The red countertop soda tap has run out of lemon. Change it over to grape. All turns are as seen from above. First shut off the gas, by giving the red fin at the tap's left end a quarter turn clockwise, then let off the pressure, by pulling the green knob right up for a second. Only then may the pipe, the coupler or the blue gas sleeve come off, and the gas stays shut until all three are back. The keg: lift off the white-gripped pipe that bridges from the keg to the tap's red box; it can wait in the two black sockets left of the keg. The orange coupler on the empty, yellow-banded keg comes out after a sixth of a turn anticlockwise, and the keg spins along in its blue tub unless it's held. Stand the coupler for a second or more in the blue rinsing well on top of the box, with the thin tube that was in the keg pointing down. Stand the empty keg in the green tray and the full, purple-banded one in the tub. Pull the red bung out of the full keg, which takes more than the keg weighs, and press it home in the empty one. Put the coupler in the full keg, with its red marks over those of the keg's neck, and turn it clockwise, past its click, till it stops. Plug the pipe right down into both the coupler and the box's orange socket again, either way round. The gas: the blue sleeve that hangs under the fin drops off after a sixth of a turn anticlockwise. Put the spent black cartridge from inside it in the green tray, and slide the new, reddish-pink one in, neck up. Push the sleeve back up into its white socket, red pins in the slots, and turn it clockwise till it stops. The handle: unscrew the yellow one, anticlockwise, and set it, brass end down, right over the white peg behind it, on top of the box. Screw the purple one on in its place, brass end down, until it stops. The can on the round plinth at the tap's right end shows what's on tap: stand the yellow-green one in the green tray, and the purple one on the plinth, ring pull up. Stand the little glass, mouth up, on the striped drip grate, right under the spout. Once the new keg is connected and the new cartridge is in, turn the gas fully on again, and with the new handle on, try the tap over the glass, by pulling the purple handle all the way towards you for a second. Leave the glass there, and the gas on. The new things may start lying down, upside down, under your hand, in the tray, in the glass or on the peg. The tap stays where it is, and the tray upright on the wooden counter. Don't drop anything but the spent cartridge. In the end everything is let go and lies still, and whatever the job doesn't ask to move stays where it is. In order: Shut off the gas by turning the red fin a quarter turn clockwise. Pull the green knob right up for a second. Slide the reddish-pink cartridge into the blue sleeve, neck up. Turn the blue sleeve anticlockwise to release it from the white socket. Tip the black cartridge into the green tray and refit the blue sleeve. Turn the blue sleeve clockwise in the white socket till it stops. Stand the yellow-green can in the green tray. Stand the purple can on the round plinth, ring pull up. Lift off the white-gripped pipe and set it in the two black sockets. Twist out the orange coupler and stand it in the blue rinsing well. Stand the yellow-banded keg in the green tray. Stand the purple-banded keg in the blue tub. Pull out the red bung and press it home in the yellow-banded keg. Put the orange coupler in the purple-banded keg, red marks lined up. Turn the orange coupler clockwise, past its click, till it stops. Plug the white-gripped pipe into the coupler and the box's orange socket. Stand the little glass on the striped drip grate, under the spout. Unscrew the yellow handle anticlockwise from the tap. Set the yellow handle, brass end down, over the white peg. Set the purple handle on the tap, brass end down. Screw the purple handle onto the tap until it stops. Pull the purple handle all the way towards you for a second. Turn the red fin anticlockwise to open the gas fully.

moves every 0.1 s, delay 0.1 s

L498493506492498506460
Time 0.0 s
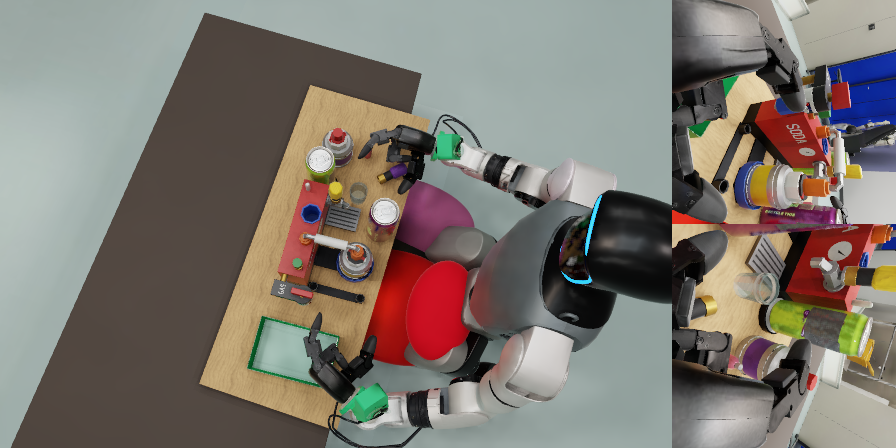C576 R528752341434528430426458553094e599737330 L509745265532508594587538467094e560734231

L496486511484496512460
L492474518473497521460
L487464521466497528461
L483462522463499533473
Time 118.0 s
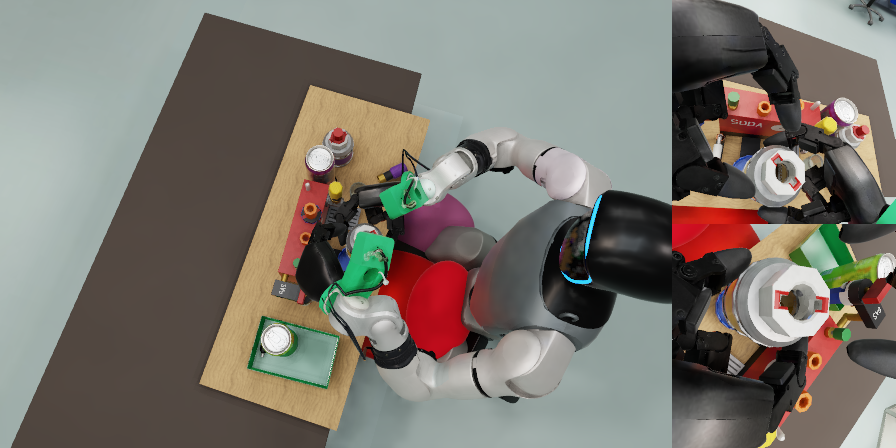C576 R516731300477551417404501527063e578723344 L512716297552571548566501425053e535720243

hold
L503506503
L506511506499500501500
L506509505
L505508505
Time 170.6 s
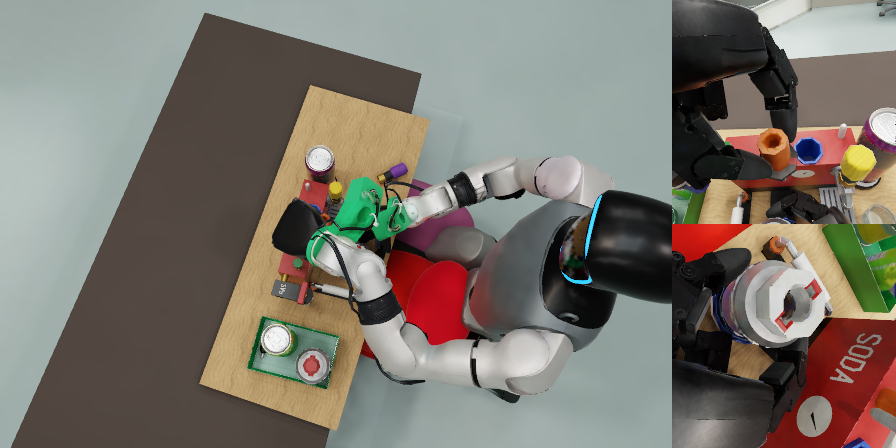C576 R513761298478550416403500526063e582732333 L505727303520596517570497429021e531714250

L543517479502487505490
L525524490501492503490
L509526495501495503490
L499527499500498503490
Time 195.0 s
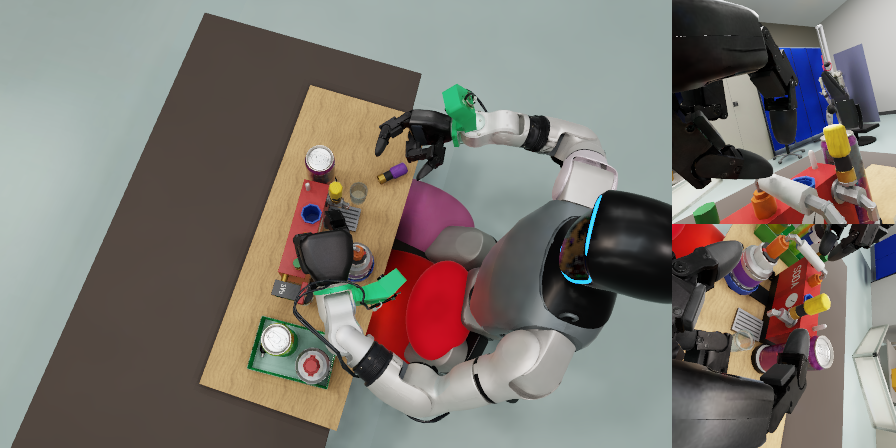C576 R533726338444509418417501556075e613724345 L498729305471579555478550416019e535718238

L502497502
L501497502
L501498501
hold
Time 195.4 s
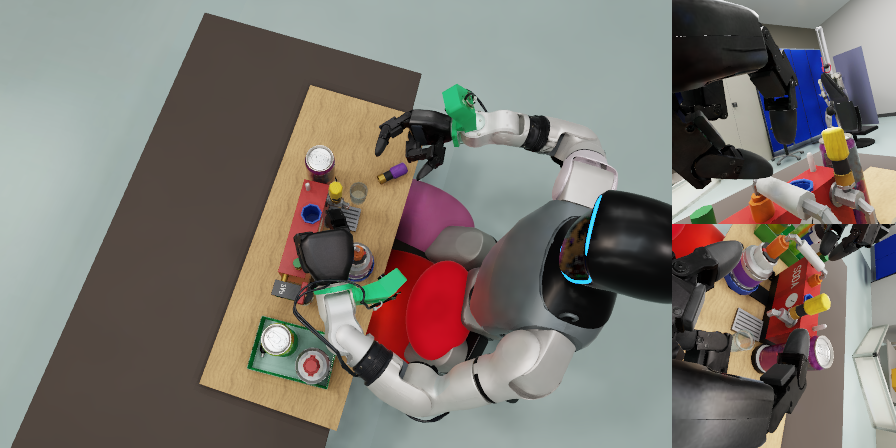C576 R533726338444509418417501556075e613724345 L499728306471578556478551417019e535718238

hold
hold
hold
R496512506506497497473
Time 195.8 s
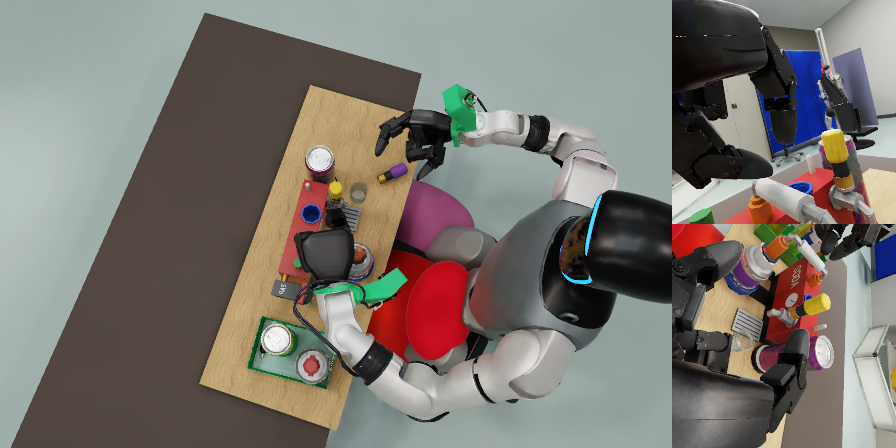C576 R533726338445510417417500556074e611724346 L499728306471578556478551417019e535718238

R492524511511495493473
R484544517520493488481
R480557519526491485490
R476565518533488484500
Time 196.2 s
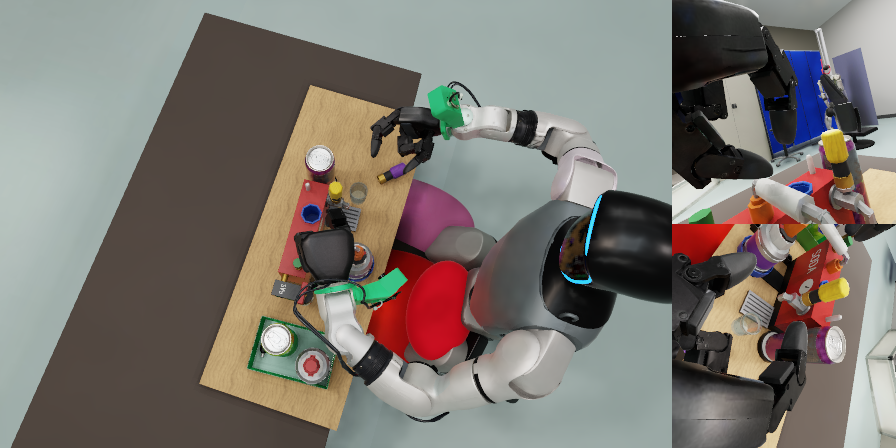C576 R527736342453530417413498549054e604723348 L499728306471578556478551417019e535718238

R475568516536486483500
R481560507532487484500
R489552502527489486500
R497533499515494491500
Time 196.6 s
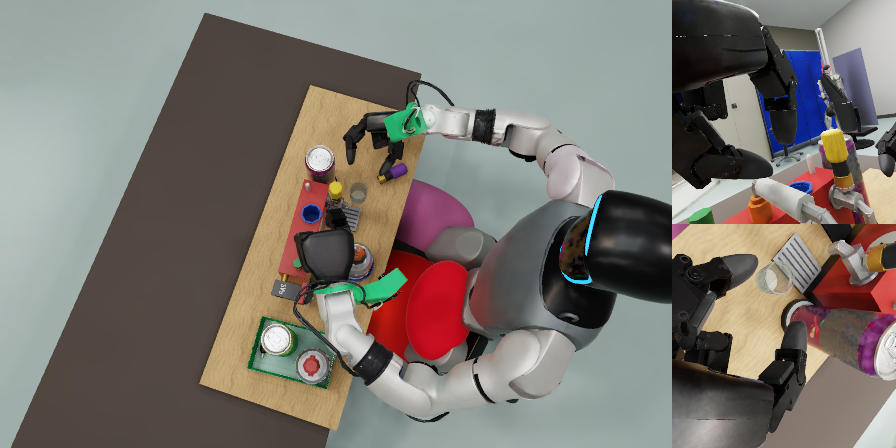C576 R519755345474566429406498534053e591722349 L499728306471578556478551417019e535718238

R500516500507497496500
R500505501
hold
hold
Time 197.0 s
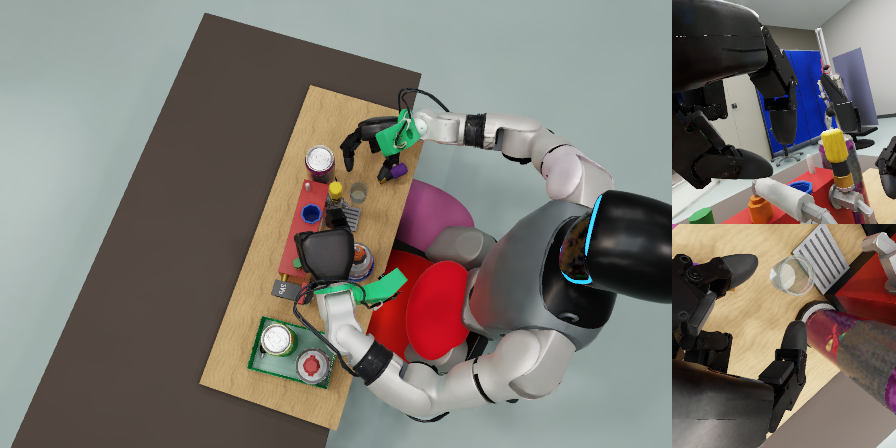C576 R520759345478570433405500531053e588723348 L499728306471578556478551417019e535718238

hold
hold
hold
hold
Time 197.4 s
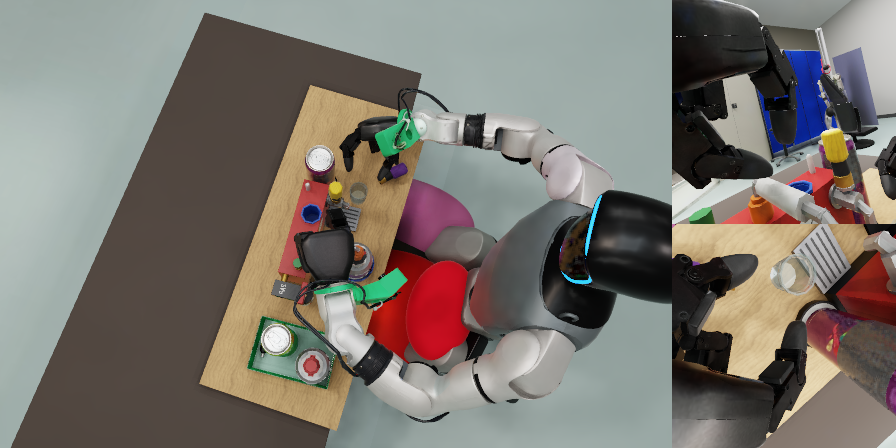C576 R519759345478571433405500531053e588723348 L499728306471578556478551417019e535718238

hold
R498505494
R496510488501500500500
R497509491
R498510493
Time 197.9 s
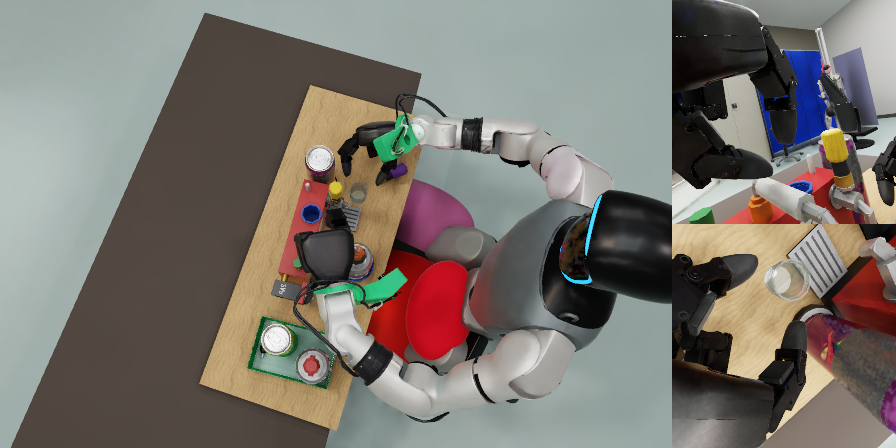C576 R518761342478571433405499530053e587724347 L499728306471578556478551417019e535718238

R498510493
R497510491
R499506495
R499506495
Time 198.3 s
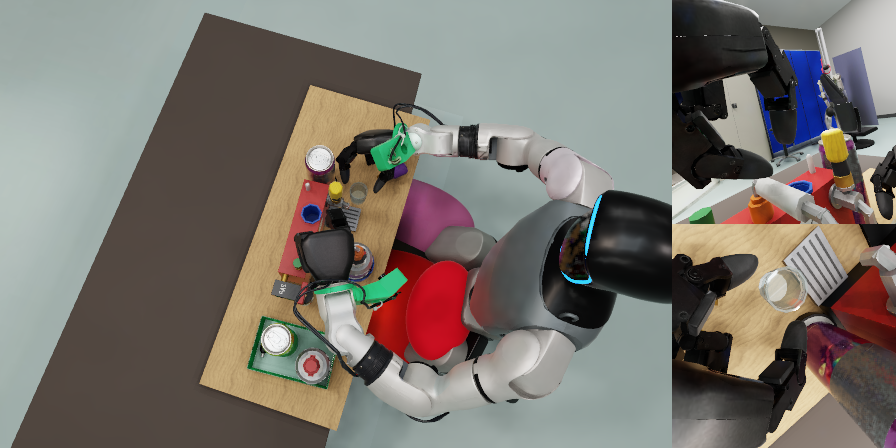C576 R517764339478571433405499531053e586725345 L499728306471578556478551417019e535718238

R499506495
R499507495
R499507495
R499507494
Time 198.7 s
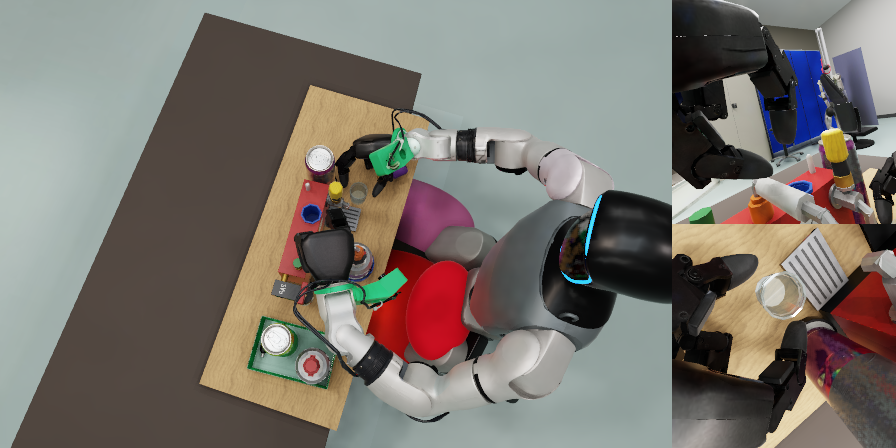C576 R517766338478571433405499531053e585726344 L499728306471578556478551417019e535718238

R499505495
R500503497
R500501498
hold
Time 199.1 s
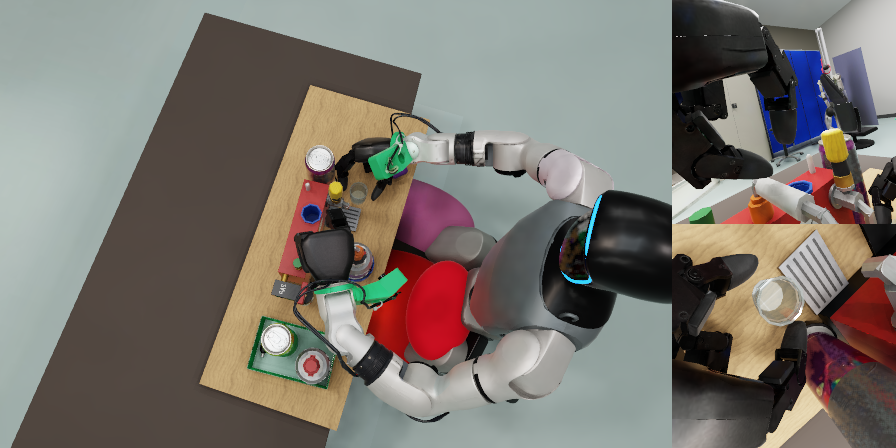C576 R516767337478571434405499531053e584727343 L499728306471578556478551417019e535718238

hold
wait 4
R500500499500501500460
R501500498500501500460
R501500498500501500460
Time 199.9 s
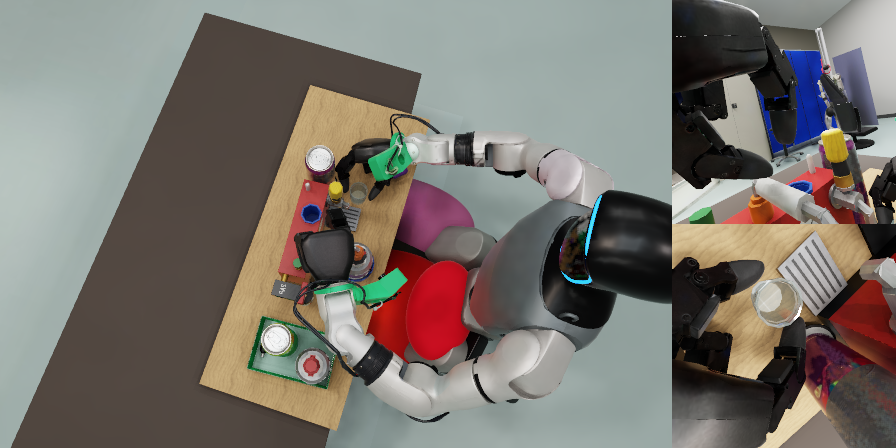C576 R516767336478572434405499531035e585727343 L499728306471578556478551417019e535718238

R501500499499501499469
R500500501500501499469
R500500501500500500469
R504488497500503500490
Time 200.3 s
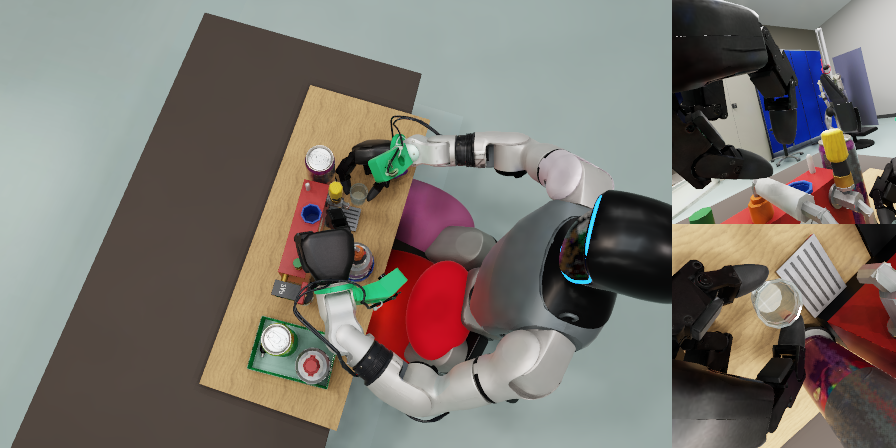C576 R516767336478572434405500532035e586727343 L499728306471578556478551417019e535718238

R507475493500507500490
R503477486499524501490
R497484483498540502490
R485496479498541501490
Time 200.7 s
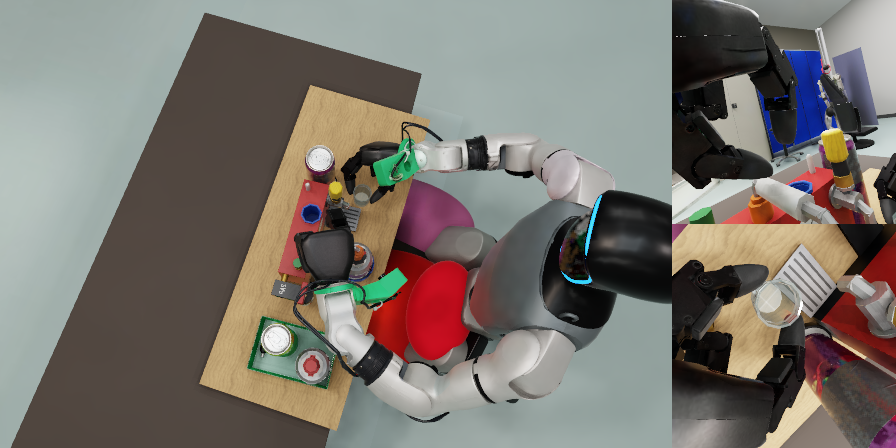C576 R517762330462570440416500554035e588730339 L499728306471578556478551417019e535718238

R476501481501535499490
R481509489503521498490
R492516497504511497490
R499512503504504498490
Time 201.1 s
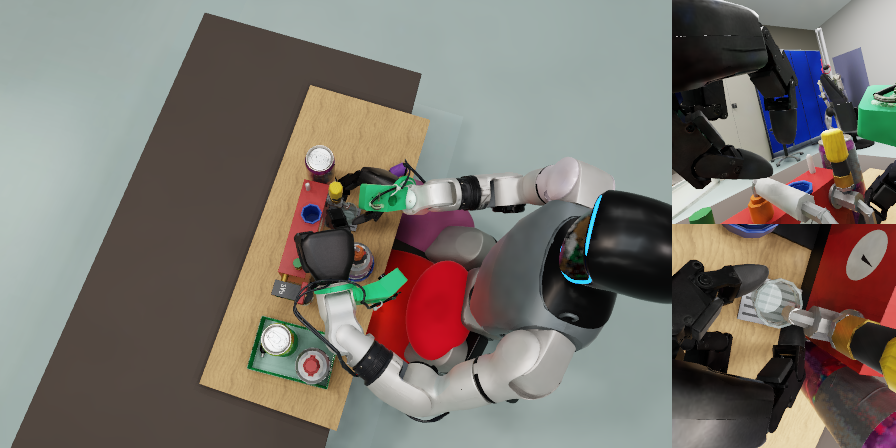C576 R511764325446571455437501577035e584736327 L499728306471578556478551417019e535718238

R498505498
R498499497
R499499498
R499499497
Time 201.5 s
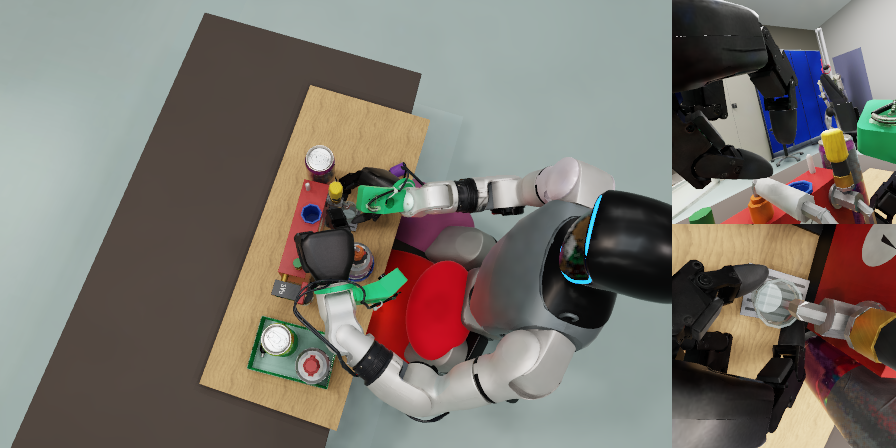C576 R510765325446572456438500578035e583736326 L499728306471578556478551417019e535718238

R499499497
R499499497
R499499498
hold
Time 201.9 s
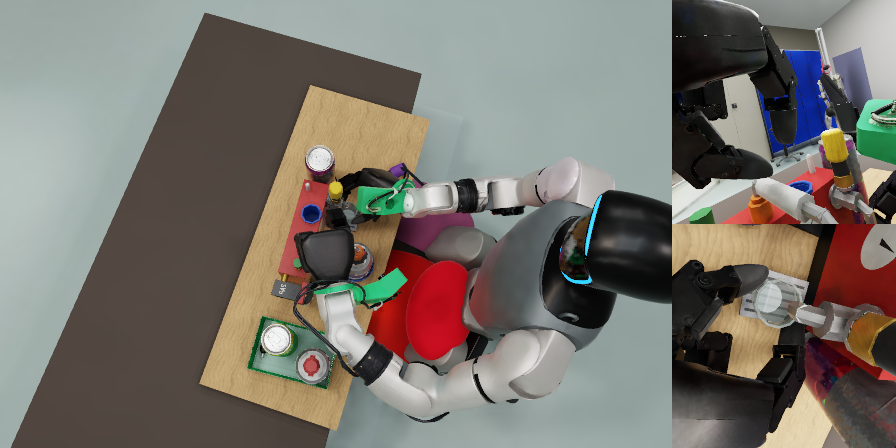C576 R510765325446572456437499578035e583736326 L499728306471578556478551417019e536719237

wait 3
R500500500500500500523 L506495491505496490500
R500500500500500500523 L512490482509492481500
R500500500500500500518 L518481472517487469500
R501500500500500500512 L519475467521484462500
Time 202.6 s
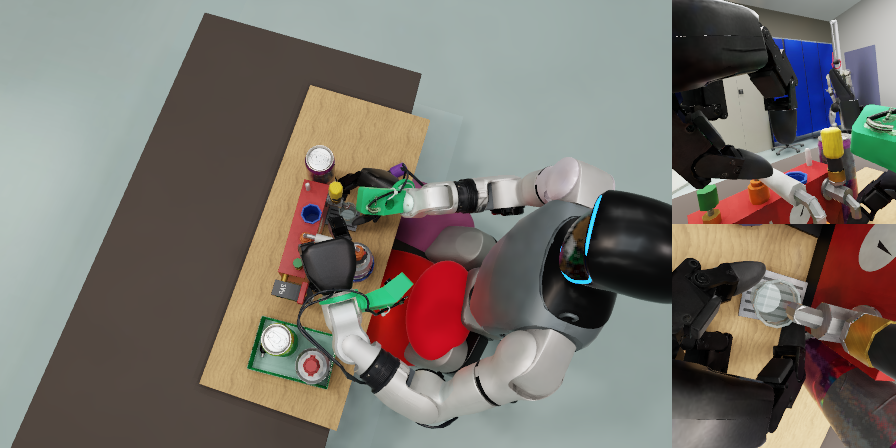C576 R510765325446572456437499578042e583736326 L503728300483579559497560420019e541723233

R500500500500500500509 L518477464524482458500
R500500500500500500507 L516479464524482457500
R506494505500500500506 L512485465524482457500
R512487510500500500505 L510490467523482456500
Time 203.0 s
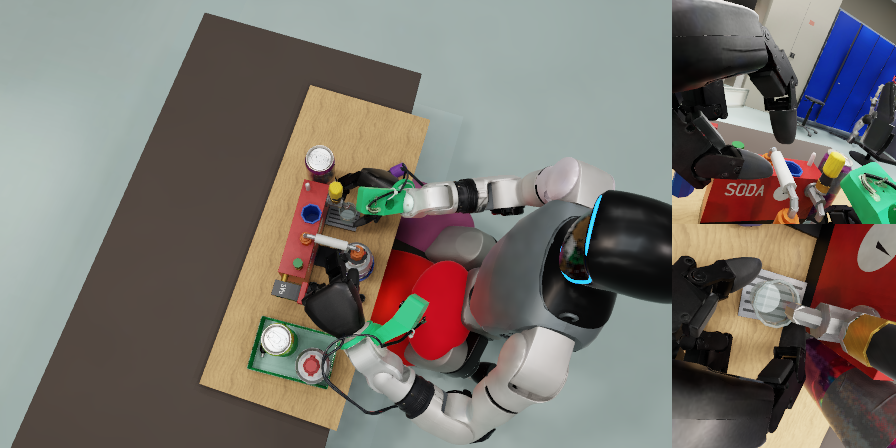C576 R510764325445571456437499577046e584735327 L509723287505562578549566444020e555729225

R515478516500498499505 L506496468523482456500
R515473520501498497505 L504500468523482456500
R511465528504495494505 L500506469522482456500
R506457533507492492505 L498509470522483455500
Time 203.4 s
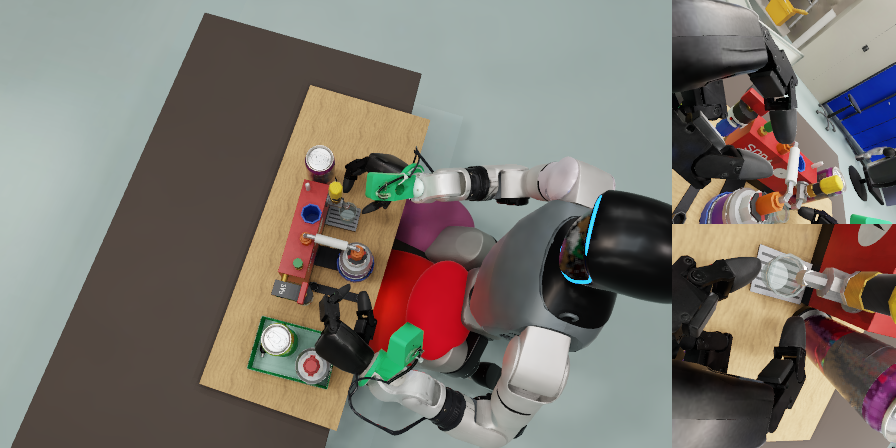C576 R515752334450576458433496574046e584730336 L510724274511528595592533480020e567732224

R501451533511489491505 L496512475518486461500
R498450527513488489505 L496513480515489466500
R494449511519485486505 L498510488508494480500
R491450498525483484505 L500506495504497491500
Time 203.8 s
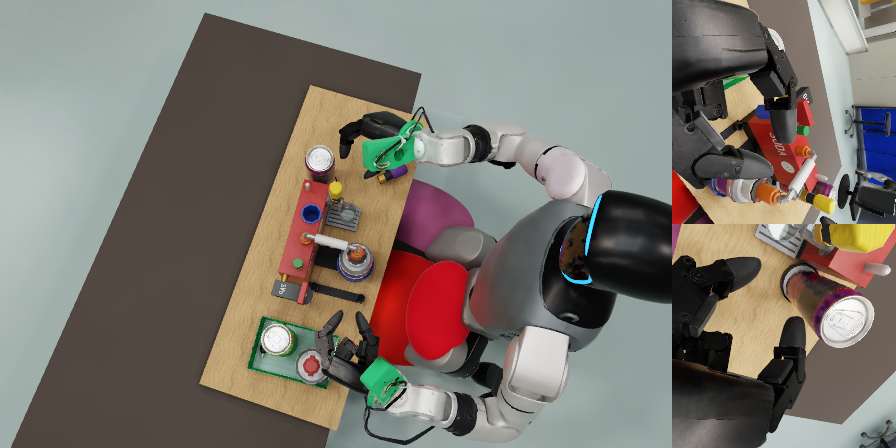C576 R512733342463586466421490561046e576716346 L509726268505510599600502494020e570733225

R488469477529482479505 L501503499
R487489465530483475505 L501503500
R488507468523490477505 L502503500
R489513479517496482500 L502503500
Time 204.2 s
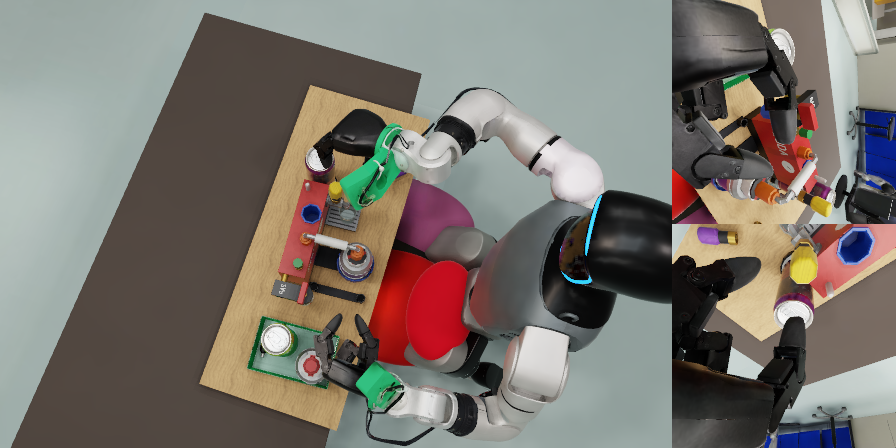C576 R506724327493600496405495532046e561695344 L509727268504509600600501495020e571734226

R493510495508501490500 L501502500
R496501504503503497500
R498497508500504500500
R497495505499504502500
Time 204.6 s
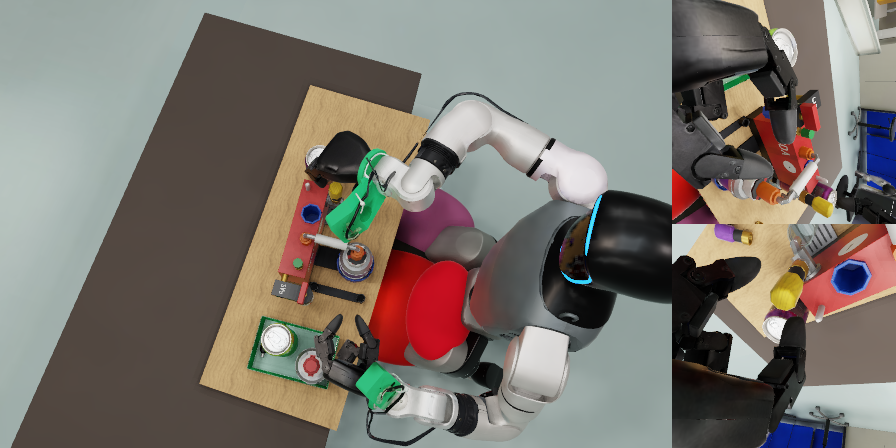C576 R505727325500600502405500530047e556692339 L509727268504509600600501496020e571734226

R497495505498504502500
R496494505498504502500
R497495504499503502500
R498497503
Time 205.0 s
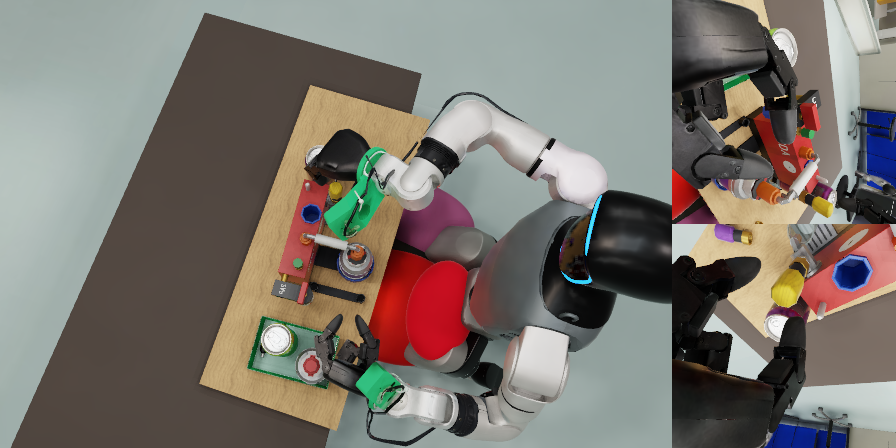C576 R505727326500600501406499533047e556691339 L509727268504509600600501496020e571734226

R499497501
R499498501
hold
hold
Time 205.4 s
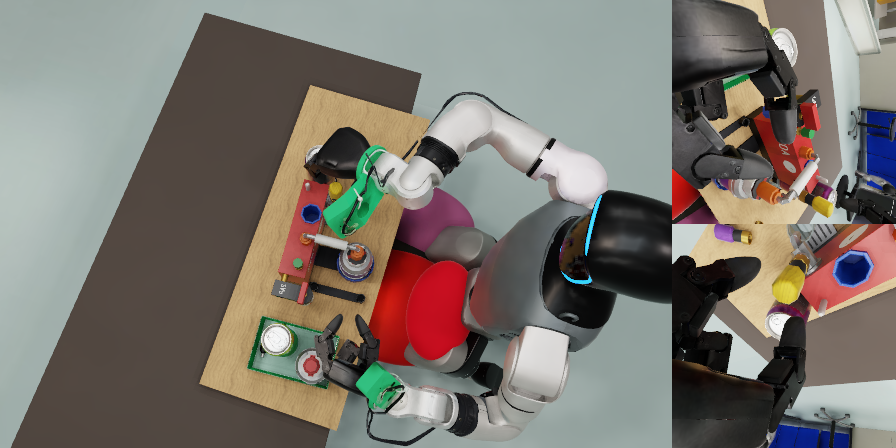C576 R505726326499600500406499533047e556692339 L509727268505509600600501495020e571734226

hold
hold
R500507500500500500492
R499514500500500500492
R499520500500500500495
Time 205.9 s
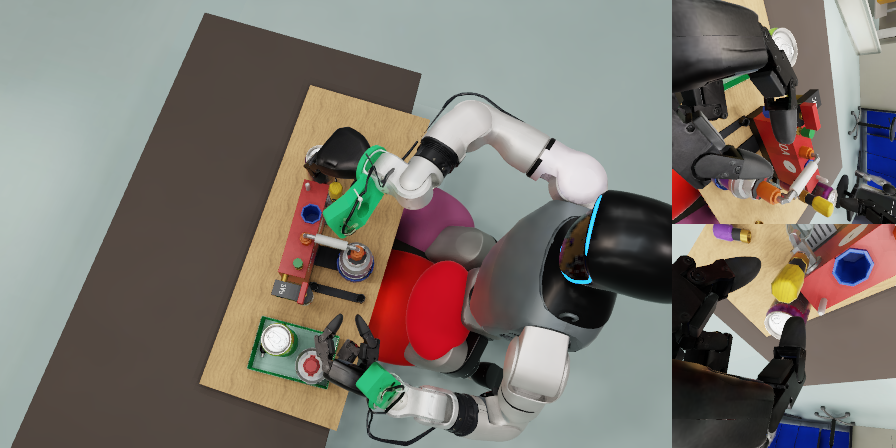C576 R504728327499600501406498534046e557693339 L509727268505509600600501495020e571734226

R499521500
R499513499
R499506499
R500502498
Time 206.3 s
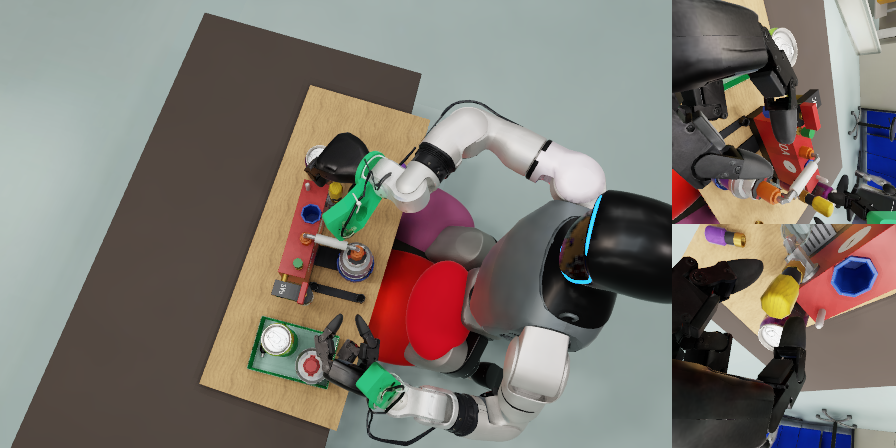C576 R504733327498600501406498534044e557697339 L509727268505509600600501495020e571734226

R501502498
R501503498
R501503499
R501502499
hold
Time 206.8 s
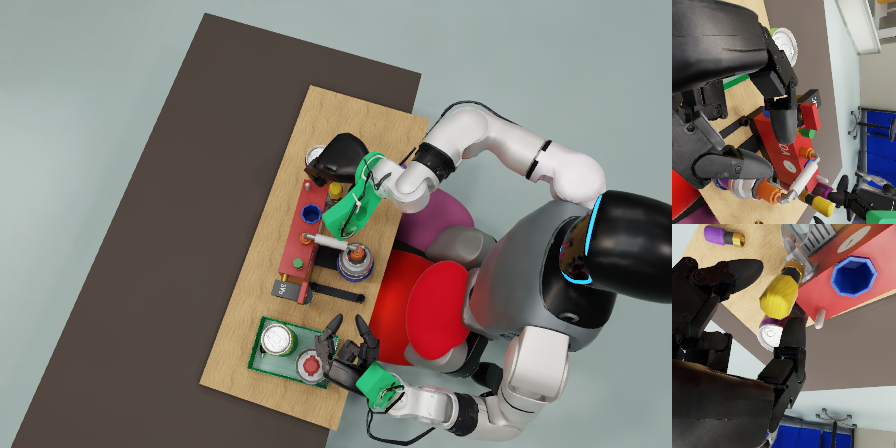C576 R504733327498600501406498534044e557697339 L509727268505509600600501495020e571734226

hold
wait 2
R501502499500500499460
R502503499500500498460
R502503499500500498471
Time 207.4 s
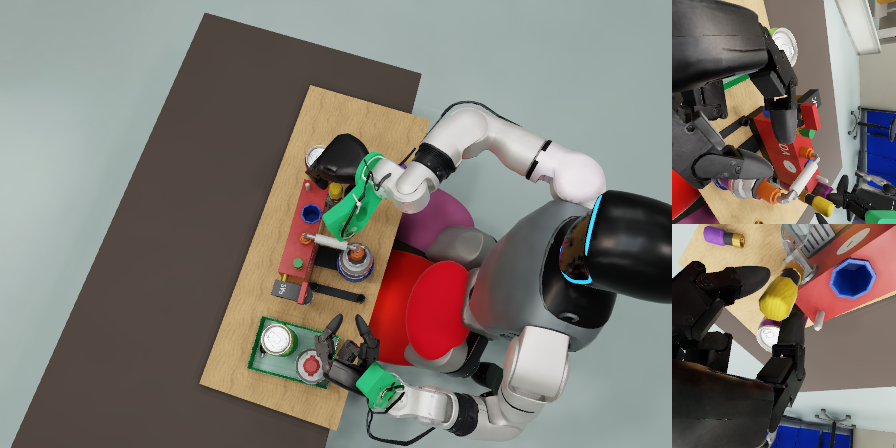C576 R504733327499600501406498534023e557697339 L509727268505509600600501495020e571734226

R502503500500500498481
R502503500500500499481
R502502500500500499481
R501502500500492499490
R501502500500484498490
R500502499500471499490
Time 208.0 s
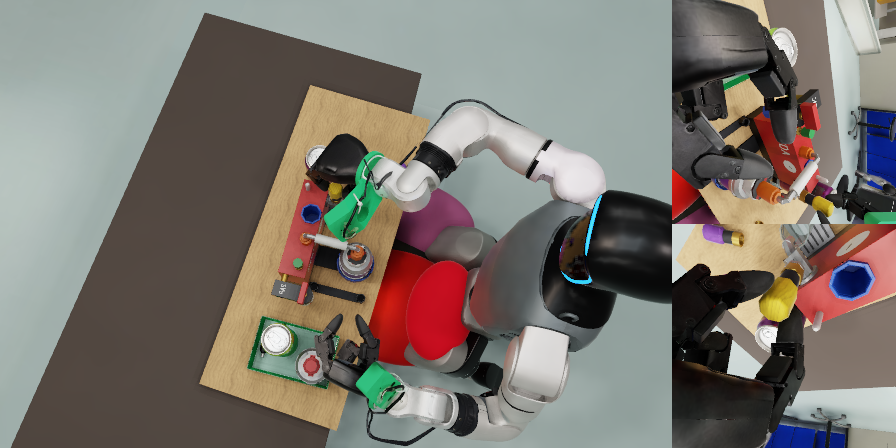C576 R504733327499600500403499526023e559696341 L509727268505509600600501495020e571734226

R500502499501463499490
R500501498501456499490
R500501498501453499490
R500501499500454499490
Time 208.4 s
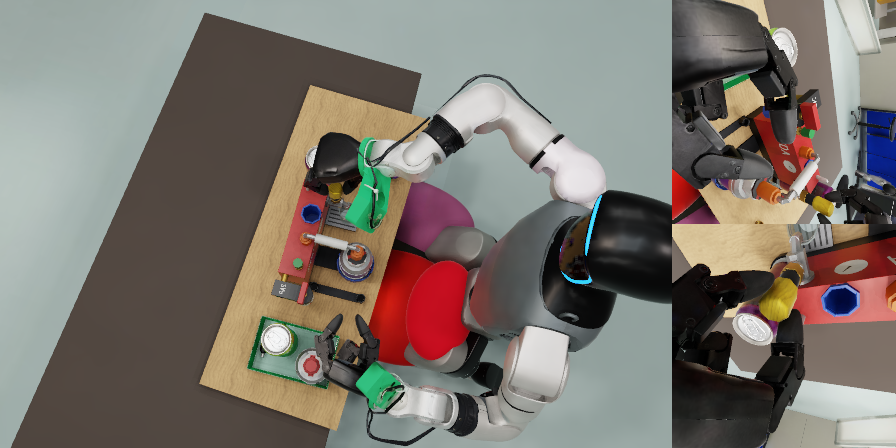C576 R504733327499600500403499477023e564693348 L509727268505509600600501495020e571734226

R500501499500456499490
R500501499500464500490
R500501500499472500490
R500501500499484500490
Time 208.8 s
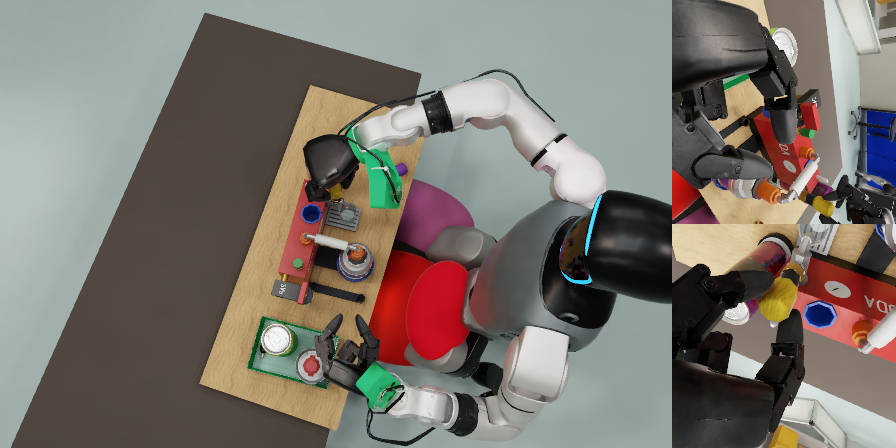C576 R504733327499600501424500435023e564693348 L509727268505509600600501495020e571734226

R500501501498494499490
hold
hold
hold
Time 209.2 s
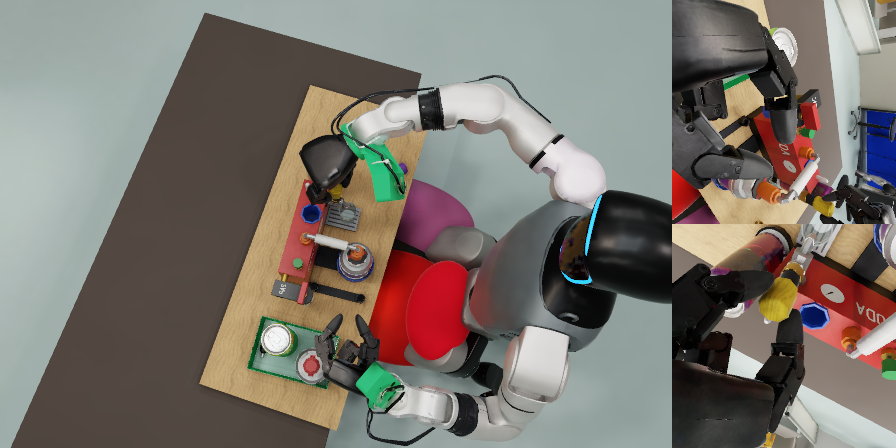C576 R504733327499600501428500430023e563693347 L509727268505509600600501495020e571734226

hold
R500501500499502499525
R500501500499502499525
R500501500499501499518
R499499498497501500513
